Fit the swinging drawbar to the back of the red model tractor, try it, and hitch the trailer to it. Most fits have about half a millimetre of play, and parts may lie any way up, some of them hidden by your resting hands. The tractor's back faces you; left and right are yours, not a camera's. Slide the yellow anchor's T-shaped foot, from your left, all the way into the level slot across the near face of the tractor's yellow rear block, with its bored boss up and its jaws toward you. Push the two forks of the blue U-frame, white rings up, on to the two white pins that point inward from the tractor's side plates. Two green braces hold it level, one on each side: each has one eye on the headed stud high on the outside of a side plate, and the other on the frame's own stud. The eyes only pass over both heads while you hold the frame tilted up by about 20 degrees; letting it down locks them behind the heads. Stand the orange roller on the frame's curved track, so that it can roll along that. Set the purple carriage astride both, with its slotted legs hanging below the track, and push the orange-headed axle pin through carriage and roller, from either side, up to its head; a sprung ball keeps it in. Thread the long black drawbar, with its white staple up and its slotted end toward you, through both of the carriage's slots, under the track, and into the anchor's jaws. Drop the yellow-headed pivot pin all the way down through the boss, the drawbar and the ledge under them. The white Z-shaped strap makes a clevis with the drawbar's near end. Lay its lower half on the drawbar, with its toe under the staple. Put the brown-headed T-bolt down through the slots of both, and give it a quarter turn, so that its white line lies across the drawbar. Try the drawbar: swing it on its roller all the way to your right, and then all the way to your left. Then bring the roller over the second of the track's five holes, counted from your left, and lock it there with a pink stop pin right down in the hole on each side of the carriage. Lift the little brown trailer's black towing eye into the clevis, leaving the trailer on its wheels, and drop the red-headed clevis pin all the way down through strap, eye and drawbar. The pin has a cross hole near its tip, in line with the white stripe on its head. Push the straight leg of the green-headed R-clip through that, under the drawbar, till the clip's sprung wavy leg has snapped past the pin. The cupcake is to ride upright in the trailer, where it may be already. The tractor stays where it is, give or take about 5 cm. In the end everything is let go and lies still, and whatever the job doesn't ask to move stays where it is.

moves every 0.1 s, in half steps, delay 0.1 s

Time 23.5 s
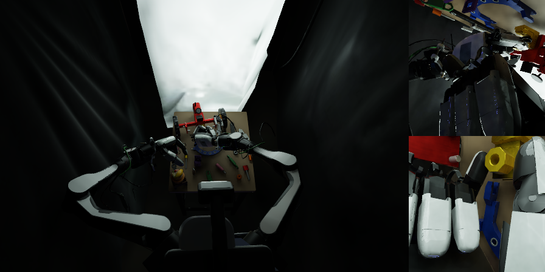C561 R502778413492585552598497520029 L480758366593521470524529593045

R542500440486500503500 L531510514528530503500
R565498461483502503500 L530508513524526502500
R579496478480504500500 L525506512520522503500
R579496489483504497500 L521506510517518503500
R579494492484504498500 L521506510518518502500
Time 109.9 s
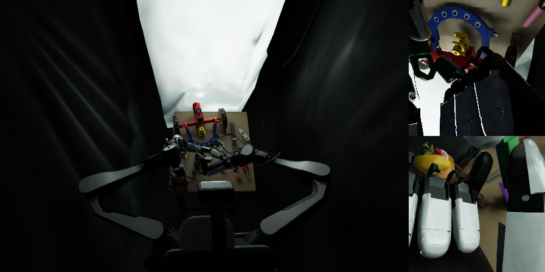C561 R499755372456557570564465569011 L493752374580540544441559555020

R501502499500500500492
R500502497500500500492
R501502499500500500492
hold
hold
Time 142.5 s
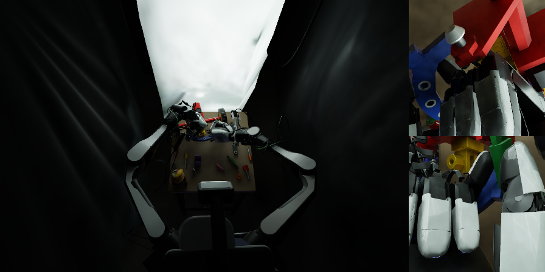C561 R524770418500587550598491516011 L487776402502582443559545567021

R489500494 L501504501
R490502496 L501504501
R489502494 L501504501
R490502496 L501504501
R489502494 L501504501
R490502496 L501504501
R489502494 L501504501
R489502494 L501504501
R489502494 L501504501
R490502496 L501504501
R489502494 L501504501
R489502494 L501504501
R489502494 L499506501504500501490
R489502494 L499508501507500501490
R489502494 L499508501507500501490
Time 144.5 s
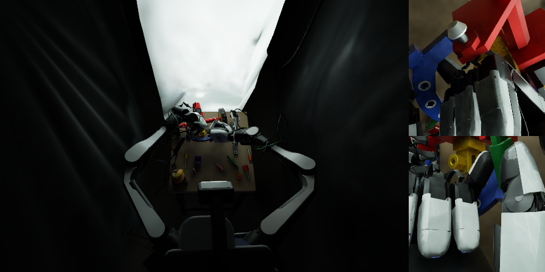C561 R523770418500587549598491516011 L487776402500585447558543569021

R496500496 L501506499
R496500496 L501506499
R497502497 L501506499
R497500497 L501506499
R497500497 L501506499
R497500497 L501506499
R497500497 L501506499
R497502497 L501506499
R497500497 L501506499
R506502497501506501492 L501506499
R514504500504512504492 L501506499
R513502499503510503492 L501506499
R510498499499506501492 L501506499
R508502500 L501506499
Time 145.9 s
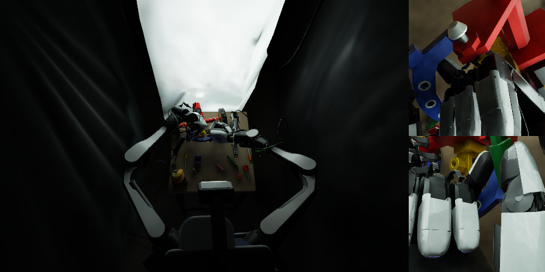C561 R523770417500586552599493512011 L487776402500585448558542569021

R508506500 L501506499
R506508500 L501506499
R503510500 L501506499
R503506503 L501506499
R501502504 L503506500
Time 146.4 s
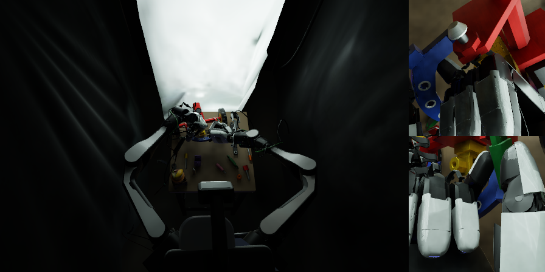C561 R523770418500585552599493512011 L487776402500585448558542569021

R504498501 L501506499
R506496500 L500506500
R506498497 L500506500
R506498497 L500506500
R503504497 L500506500
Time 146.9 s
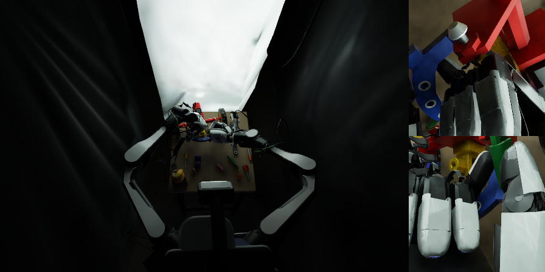C561 R523770417501586551599493511011 L487776402500585448558542569021

R501508499 L500506500
R499504499 L500506500
R496500499 L499506501
R496500499 L499506501
R496500499 L497506500
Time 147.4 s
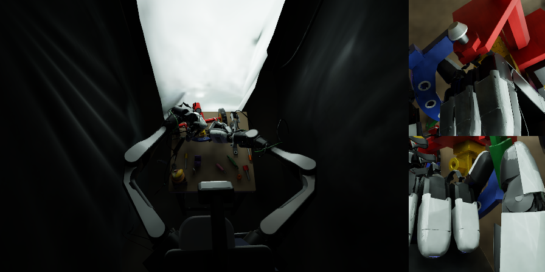C561 R523770418501586552599492511011 L487776402501585447558542569021

R496500499 L497506500
R496500499 L497506500
R496500499 L500506500
R496500499 L500506500
R496500499 L500506500
R496500499 L500506500
R496500499 L500506500
R496500499 L497506500
R496500499 L497506500
R496500499 L500506500
R496500499 L500506500
R497500497499500501520 L500506500
R496500499499500501520 L500506500
R496500499499500501515 L500506500
R503502500500500500509 L497506500
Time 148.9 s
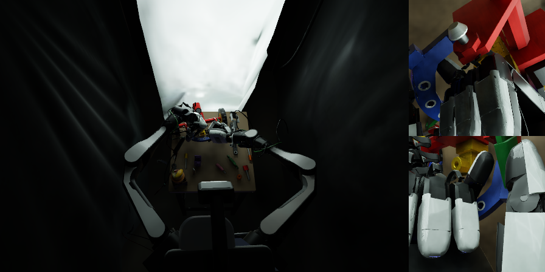C561 R522770417500586551599494511020 L487776402501585447558542570021

R507502501501500499506 L497506500
R508502503500502497505 L499506501
R508502503 L500506500
R508502503 L500506500
R508502503 L497506500
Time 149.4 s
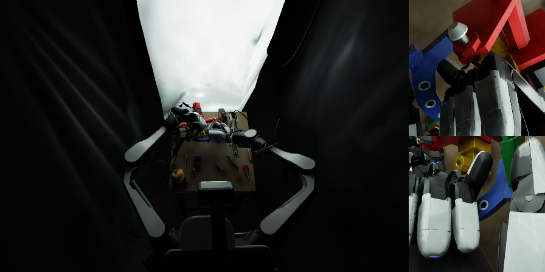C561 R521770417500586551599493512024 L487776402501585447558542570021

R508500503 L497506500
R507500504 L497506500
R507500504 L500506500
R506500503 L500506500
R506500503 L500506500
R506500503 L497506500
R506500503 L497506500
R506498503 L500506500
R506498503 L500506500
R504500501 L500506500
R504500501 L500506500
R504498501 L499506499
R504500501 L497506500
R503500503 L499506501
R503500503 L500506500
R503500503 L500506500
L497506500
R506478503 L497506500
R508458503 L497506500
R507442504 L500506500
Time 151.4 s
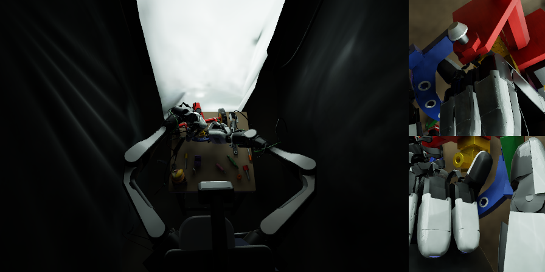C561 R520768415499587549599494514024 L487776402501585447558542570021

R513436510 L500506500
R518458513504504501500 L500506500
R520476514506504500500 L497506500
R521492513503506500500 L497506500
R518496513501506499500 L497506500
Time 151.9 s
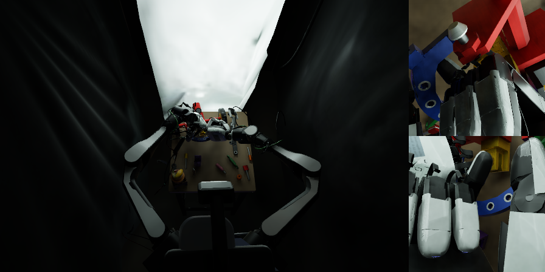C561 R519760415497587550599495515024 L487776402501585447558542570021

R518496513501506499500 L500506500
R517496511503506497500 L500506500
R514496509 L497506500
R510498507 L497506500
R503498503 L497506500
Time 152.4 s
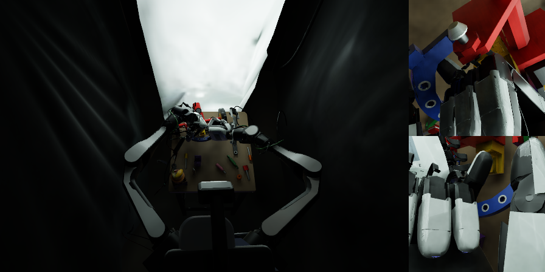C561 R521760416499587550599494513024 L487776402501585447558542570021

L499506499
L500506500
L500506500
L499506499
L497506500
L497508500507500501490
L499508499516500504490
L500510497518500504490
L500510497520500503490
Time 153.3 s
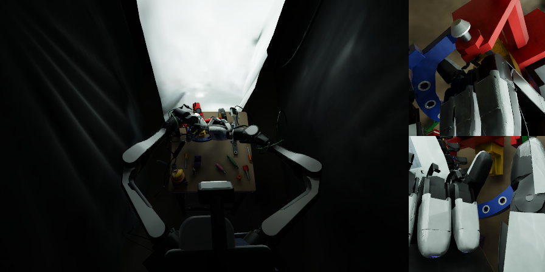C561 R521760416499586550599494513024 L487777402499589454557539573021

L499510499520502503490
L500510497520502503490
L499510496520502503490
L499510496521502504490
L500510497518502504490
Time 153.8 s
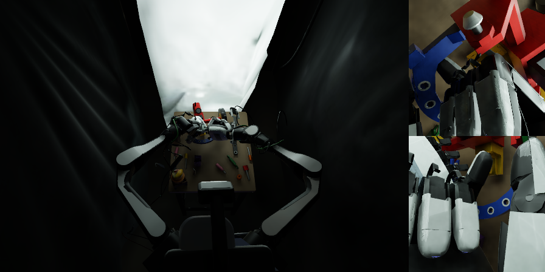C561 R521760416499586550599494513024 L487779402496595469555528579021

L501510496518502504490
L500510494518502504490
L499510496518504504490
L499506496511504503490
L497502497504502504490
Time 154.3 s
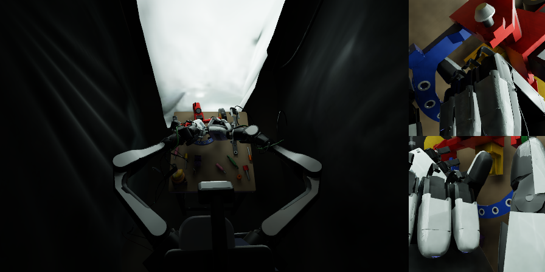C561 R521760416499586550599494513024 L487781402495598483555517582021

L494502497
L494500497
L494500497
L494500497
L496502499
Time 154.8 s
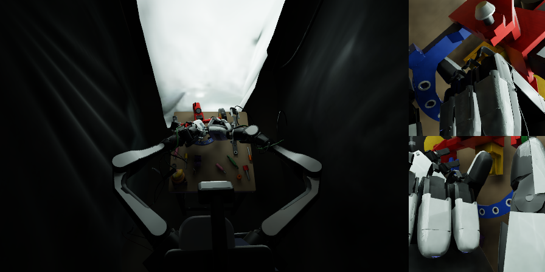C561 R521760416499586550599494513024 L487781402494598483555517582021

L496502499
L496502499
L496502499
L496500499
L496502499
hold
L500502500
L501502501
L501502501500500500518
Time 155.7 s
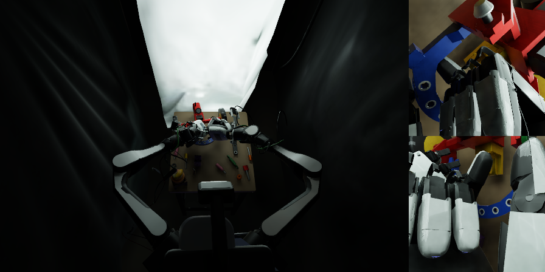C561 R521760416499586550599494513024 L487781402493598483555518582021

L501502501500500500518
L501502501500500500515
L499504499499500499509
L499506496497498500506
L497506494497498500505
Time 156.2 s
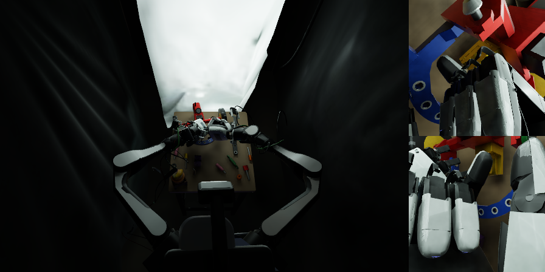C561 R521760416499586550599494513024 L488780403493599485556516582030

L497506494
L497506494
L499506493
L499506493
L497504494
L499504496
L500502497
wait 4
R528504492491506503500
R557510481484512507500
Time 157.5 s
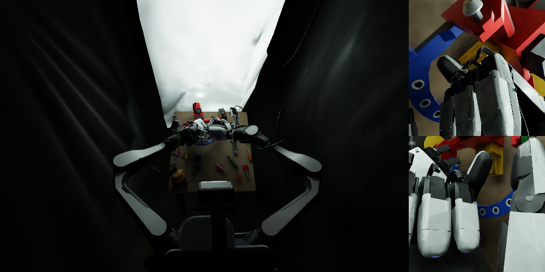C561 R521760415499587549599495512024 L488780403494599485556516582030

R572510482483514505500
R584512482483516503500 L499478501
R582510481484518504500 L499456504
R574508481486516503500 L501448507
R575508480486518503500 L523460500501502499500
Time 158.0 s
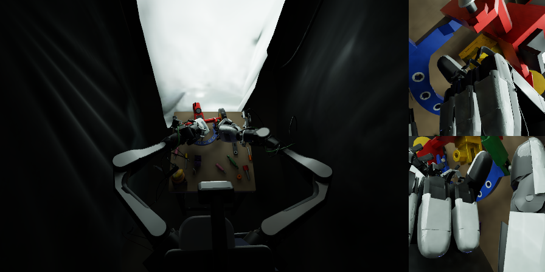C561 R539762410499594535600501498024 L489774403493599484556517581030

R578508480484518504500 L535474488501506501500
R574508481484516504500 L541484482501508501500
R575506482486516503500 L558496471501512501500
R574506481486518503500 L568506464501516501500
R574508481486518503500 L573514457501516501500
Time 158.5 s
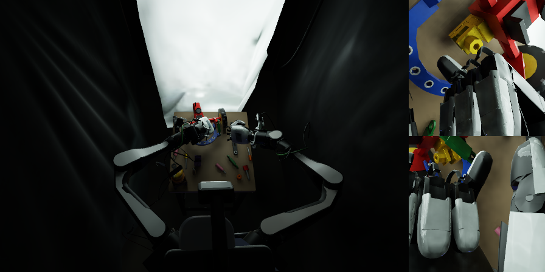C561 R552764406499597523599504486024 L497772399491599486560516578030

R575508480487518501500 L574516455501516501500
R577508481487518501500 L574516455501518501500
R575508480486518500500 L573512457503518500500
R577506481486520500500 L574512455503518500496
R581504482487520501500 L574514455503516500500
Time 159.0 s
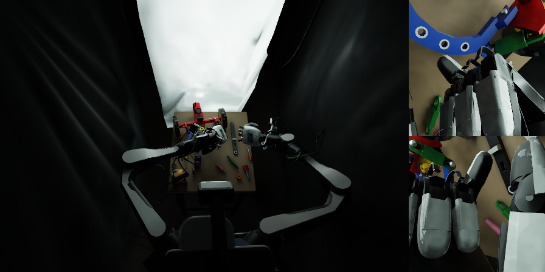C561 R568766401500599512596504471024 L512775390489599489569515571030

R581504485489520500500 L574514455501516499500
R581506482487520498500 L574514455501516499500
R578506482487520498500 L574512455503516497500
R571506484490518498500 L568512458503516497500
R551502489493512499500 L550508468501512499500
